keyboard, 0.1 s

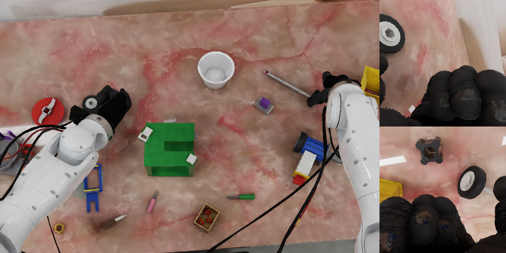R 364 1156 507, -41 91 8, -60 -20 -78, 67, tips -12 -107 205, -9 -192 204, 8 -122 129, 21 -120 123, 32 -118 111. L -231 1151 512, -45 70 55, 77 0 63, 71, tips -32 102 193, -28 191 197, -1 122 125, 9 123 120, 18 125 100. Camera 1214, 0 94 35, 100 0 0

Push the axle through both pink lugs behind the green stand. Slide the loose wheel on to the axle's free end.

R> x1 L> a10 r1 s1 q1 x1
